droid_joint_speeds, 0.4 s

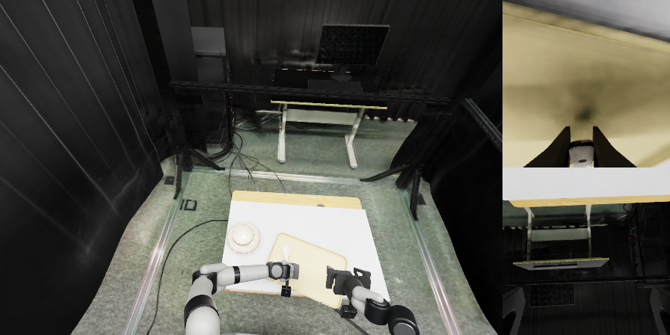R joints 52 71 126 -141 6 -68 -67, 278 -254 395, 77 4 -63, -1 100 4, 89. L joints -41 11 -78 -89 -78 -12 -69, 406 -108 22, 40 -2 -91, 7 100 1, 16. Camera -54 36 1250, 67 5 -74, 7 -100 1

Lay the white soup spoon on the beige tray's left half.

[0.00, 0.00, 0.00, 0.00, 0.00, 0.00, 0.00, 0.01, -0.01, 0.00, 0.00, 0.00, 0.01, 0.00, 0.00, 1.00]
